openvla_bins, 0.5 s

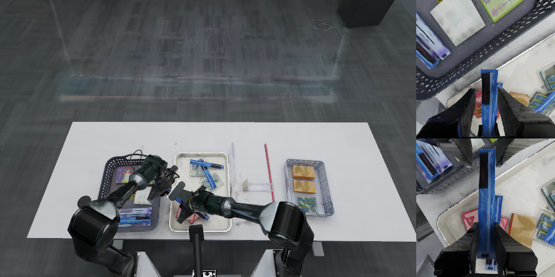R -85 262 940, -33 28 90, 56 -71 42, 19. L -171 207 951, 2 53 85, 55 -71 44, 30. Camera 1031, -1 -54 -84

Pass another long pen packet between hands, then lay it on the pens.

128 128 128 128 128 128 17 135 139 134 128 128 128 79
